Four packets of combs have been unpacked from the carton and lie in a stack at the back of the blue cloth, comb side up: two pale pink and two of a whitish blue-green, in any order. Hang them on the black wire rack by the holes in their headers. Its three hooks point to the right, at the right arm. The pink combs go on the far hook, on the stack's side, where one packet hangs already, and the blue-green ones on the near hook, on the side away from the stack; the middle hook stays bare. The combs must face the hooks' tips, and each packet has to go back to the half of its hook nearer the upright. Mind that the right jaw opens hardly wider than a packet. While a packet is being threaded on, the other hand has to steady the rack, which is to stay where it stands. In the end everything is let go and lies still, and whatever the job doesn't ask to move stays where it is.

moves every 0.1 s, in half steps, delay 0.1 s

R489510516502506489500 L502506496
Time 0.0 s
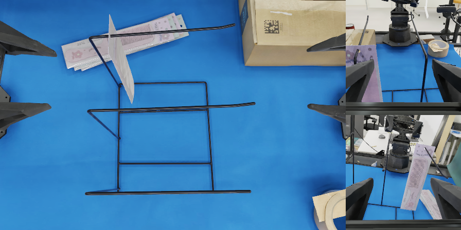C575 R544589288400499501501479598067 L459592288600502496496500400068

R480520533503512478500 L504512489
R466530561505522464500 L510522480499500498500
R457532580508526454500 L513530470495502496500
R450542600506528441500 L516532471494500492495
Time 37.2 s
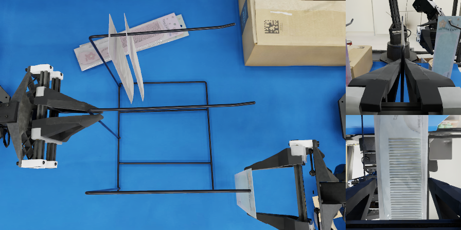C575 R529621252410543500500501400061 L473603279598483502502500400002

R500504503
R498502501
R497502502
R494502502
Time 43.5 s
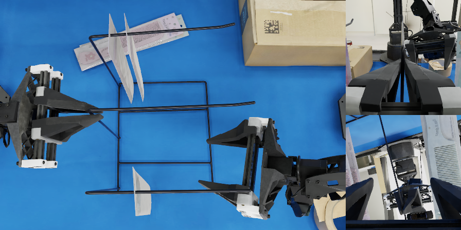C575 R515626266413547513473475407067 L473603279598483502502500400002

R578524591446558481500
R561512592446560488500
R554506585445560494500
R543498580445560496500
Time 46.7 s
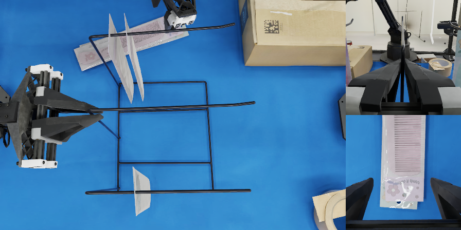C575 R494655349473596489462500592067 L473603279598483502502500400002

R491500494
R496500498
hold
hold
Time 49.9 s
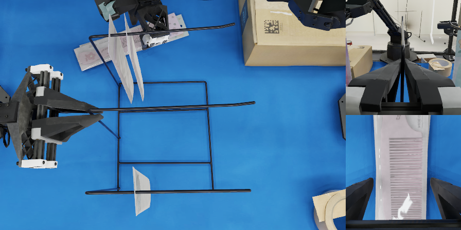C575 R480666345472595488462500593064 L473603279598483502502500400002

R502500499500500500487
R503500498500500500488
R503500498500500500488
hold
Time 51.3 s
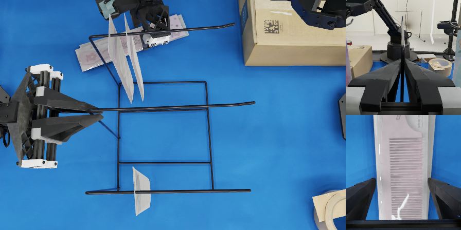C575 R482663342473595485466505594061 L473603279598483502502500400002

R553412488456556498490
R564422489450564497490
R570430487448566494490
R570434480448566494490
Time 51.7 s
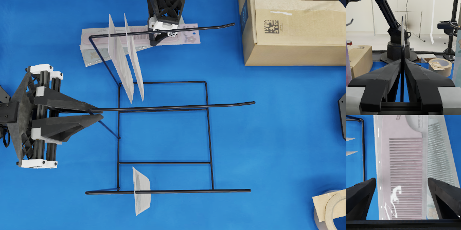C575 R491650338469590470499531595061 L473603279598483502502500400002

R569436476448566494490
R570438473448566494490
R568442474450566493490
R568448474450564493490
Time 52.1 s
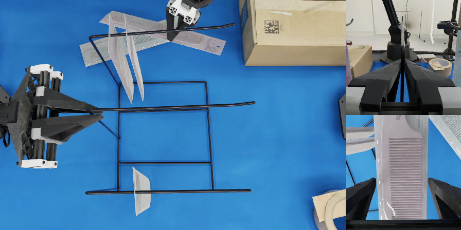C575 R504640332459581457537557573061 L473603279598483502502500400002

R565452476450566493490
R565456476447566492490
R562460479447566492490
R559462478447566492490
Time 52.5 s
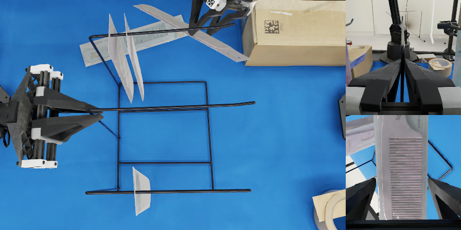C575 R516631326445569453563571532061 L473603279598483502502500400002

R554466479448564494490
R552468479446564495490
R548472481444564495490
R546474481442562496490
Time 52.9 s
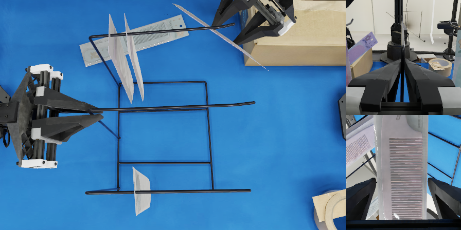C575 R526624320430558457569570483061 L473603279598483502502500400002

R539480486442562496490
R533484488442562496490
R524494492441560494490
R519498496440560493490
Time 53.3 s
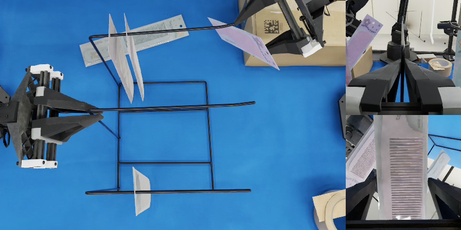C575 R533618316417546468555555437061 L473603279598483502502500400002

R510506500438558491490
R501514502438558491490
R488518497444550492490
R480522497448544491490
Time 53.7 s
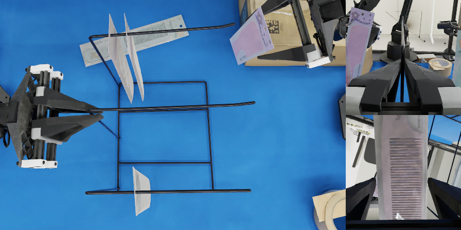C575 R535617315410541485527525407061 L473603279598483502502500400002

R471522494461532492490
R463522490471522492490
R474520495484510495490
R483518500489504496490
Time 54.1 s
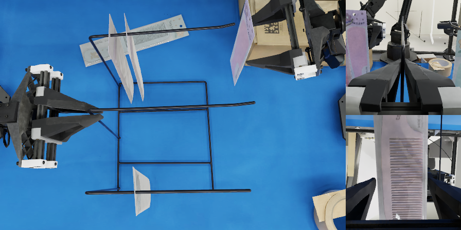C575 R531617313409540493510505401061 L473603279598483502502500400002

R490516507494502495490
R492516509496502495490
R492516509
R492514506
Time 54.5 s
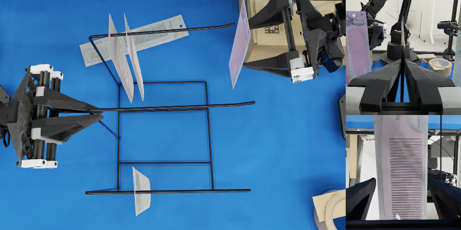C575 R530618312409541494508502400061 L473603279598483502502500400002

R492508506
R495504504
hold
hold
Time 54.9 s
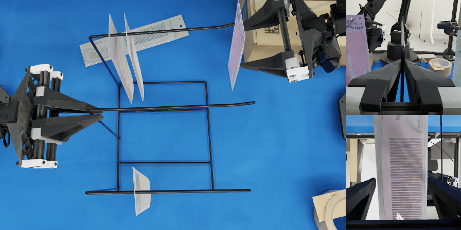C575 R529620313410542493508501400061 L473603279598483502502500400002

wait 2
R497500500
R493496498
R494500495
R493500490
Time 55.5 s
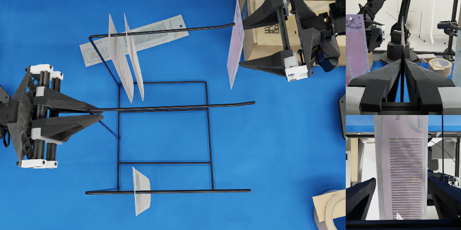C575 R529620313409542494508501400061 L473603279598483502502500400002

R495502494
R496502495
R498502497
R499500496
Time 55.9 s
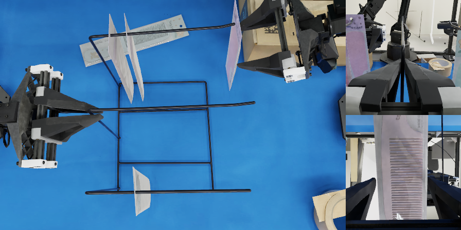C575 R528620313409542494508501400061 L473603279598483502502500400002

R499500496
R499500496
R499500496
hold
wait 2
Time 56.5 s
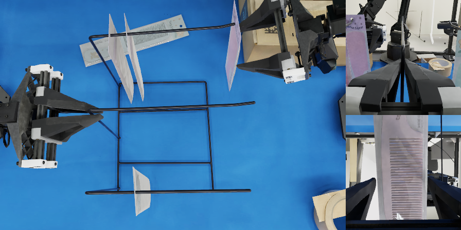C575 R528620312410542493508501400061 L473603279598483502502500400002

hold
R499498498
R495500496
R495500496
R493500498
R494500499
R494502499
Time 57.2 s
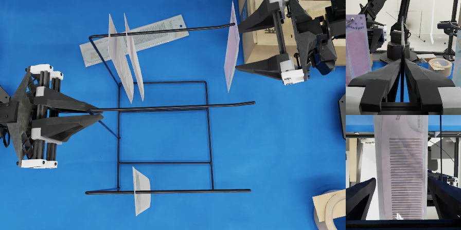C575 R527620312410542493508501400061 L473603279598483502502500400002

R494502499
R493502500
R493502500
R492502499
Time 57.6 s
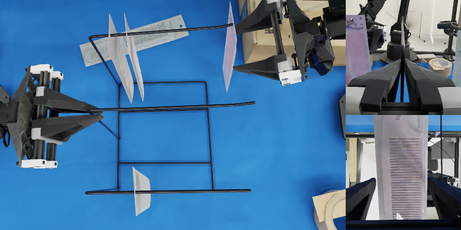C575 R526620312410542493508501400061 L473603279598483502502500400002

R494502499
hold
hold
hold
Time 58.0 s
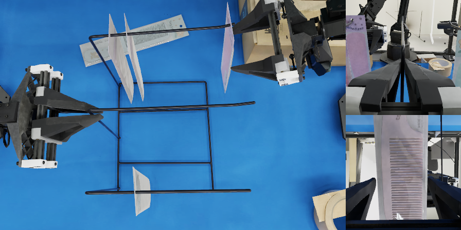C575 R525620311410542493508501400061 L473603279598483502502500400002

hold
R492506499
R482508499
R472506496
R466504495
R455502494498500504490
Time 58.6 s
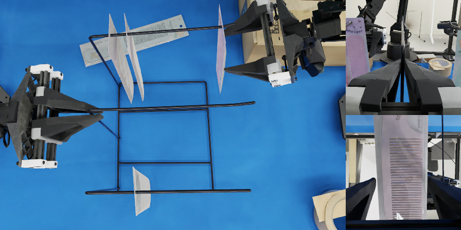C575 R522621311410542493508501400061 L473603279598483502502500400002

R445500494498500507490
R435498494498500511490
R428496494498500514490
R422496493496500515490
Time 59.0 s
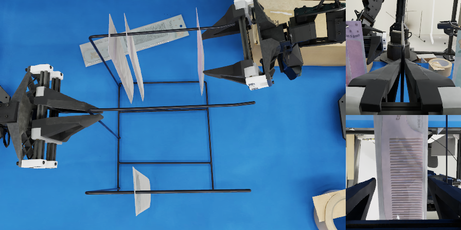C575 R512622310408539493508502400061 L473603279598483502502500400002

R421496492496500515490
R424494492497500510490
R426492491498500507490
R440496493
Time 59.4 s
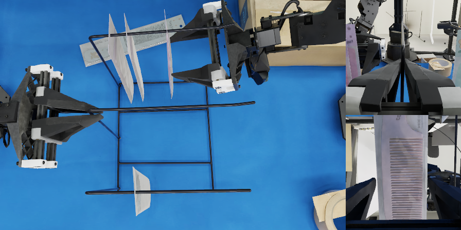C575 R498622309406532492508501400061 L473603279598483502502500400002

R454494495
R476494498
R490496500
hold
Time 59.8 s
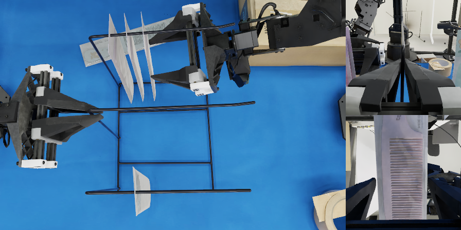C575 R490622309405531492508500400061 L473603279598483502502500400002

R500494500
R502494499
R502496499
R502496499
R502496499
R503496500
R502496499
hold
R502496499
hold
R502496499
R502496499
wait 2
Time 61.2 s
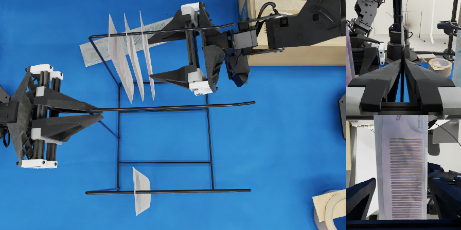C575 R490621309405531493508501400061 L473603279598483502502500400002

hold
hold
hold
R500502500500500500514
R500502500500500500508
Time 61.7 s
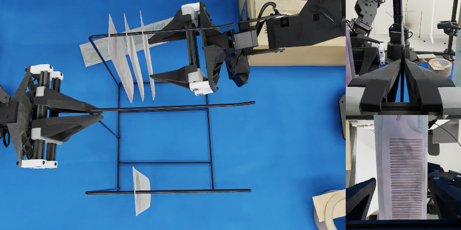C575 R490621309405531493508501400061 L473603279598483502502500400002

R500500500500500500506
hold
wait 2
R523502500502500499500
R547502502506498498500
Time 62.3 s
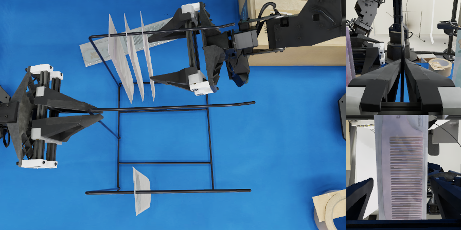C575 R491622308405531492508501400067 L473603279598483502502500400002

R578502504524492495500
R598508507540486490500
R594510515558478487500
R580512517568474487500
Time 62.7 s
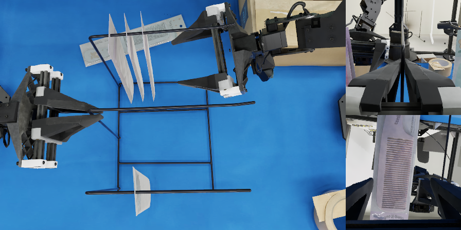C575 R504621307407535490516517403067 L473603279598483502502500400002

R561510524572470489500
R546510528573468490500
R532510536571466492500
R523508540570462493500
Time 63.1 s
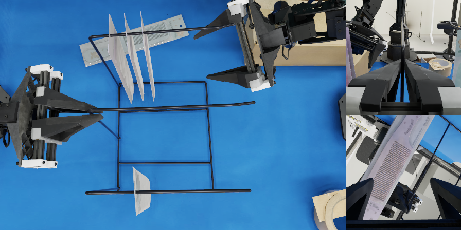C575 R514621309411544490536554424067 L473603279598483502502500400002

R512506546567458492500
R503500550566454495500
R498506557564452495500
R496516561560450493500
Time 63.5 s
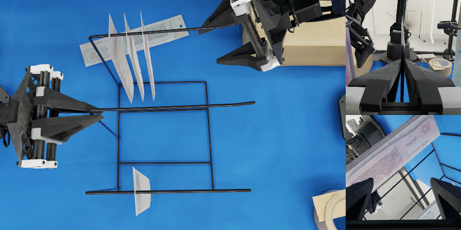C575 R517622315416552485554577465067 L473603279598483502502500400002

R495520564556448491500
R495524566554446489500
R492530566554444489500
R490532567553442490500
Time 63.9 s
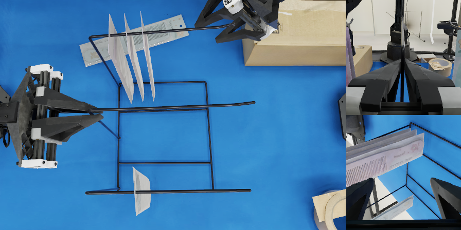C575 R516625323425563477561578513067 L473603279598483502502500400002

R486536568553442490500
R483538568551442492500
R478540567551444492500
R475542566550444493500
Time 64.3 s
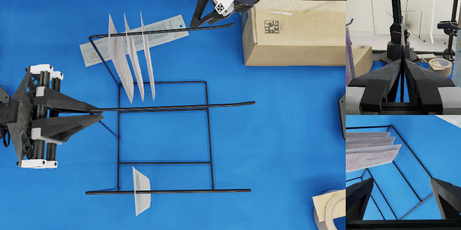C575 R514631332439575472551563558067 L473603279598483502502500400002

R472542563551442494500
R470544560548440494500
R468544554548438494500
R464544549547436492500
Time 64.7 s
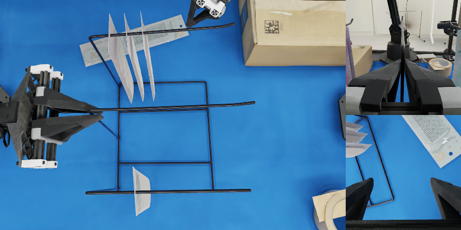C575 R511639341453585476525539589067 L473603279598483502502500400002

R462544549547436492500
R459546546544436492500
R451550534540444493500
R445554524535450494500
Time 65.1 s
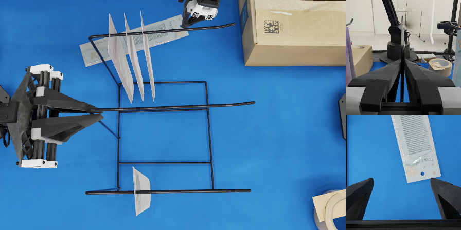C575 R505647348466593483487513598067 L473603279598483502502500400002

R446546508523468498500
R450538497513482500500
R466518501507494502500
R480504507505498504500
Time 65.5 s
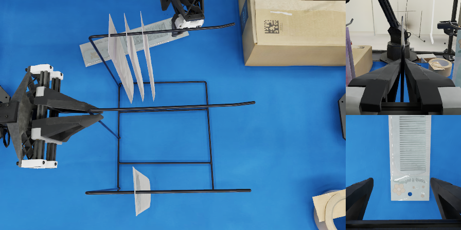C575 R498656347473596488468503595067 L473603279598483502502500400002

R487496512
R490494513504502505500
R490494513
R491496512
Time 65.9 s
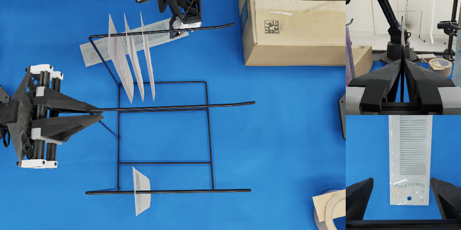C575 R497656347473596489467502594067 L473603279598483502502500400002

R493496510
R496498508
R498498504
hold
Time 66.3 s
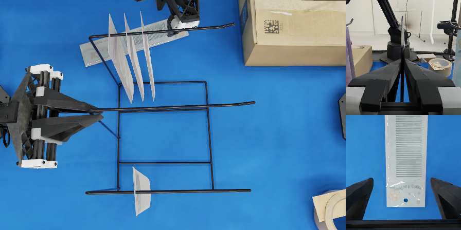C575 R496656348471595490467500594067 L473603279598483502502500400002

hold
hold
R492506499
R483510498
R471516494
